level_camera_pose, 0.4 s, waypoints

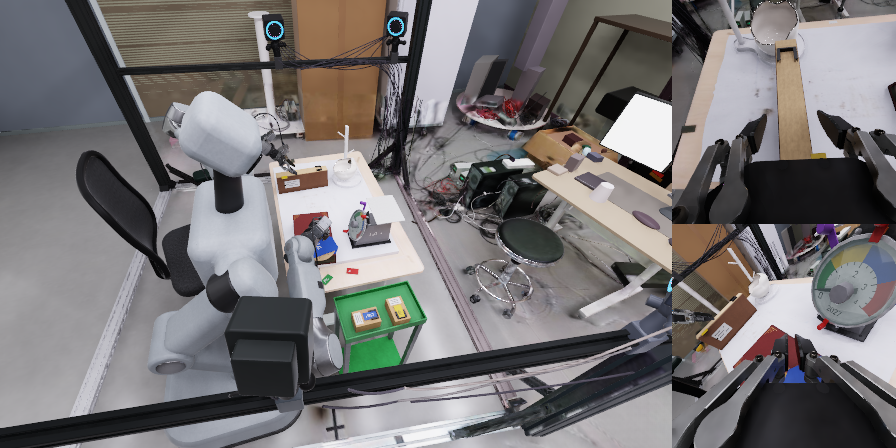R -31 936 931, 30 47 83, 74 44 -51, 13. L -211 946 1344, 62 77 17, 26 1 -97, 68. Camera 1070, 1 71 71, 100 -1 0
R492734483530547583574544449013 L447736586562577517526501403068

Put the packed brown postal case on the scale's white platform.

R492734483530547583574544449014 L455745588561578516526499404065
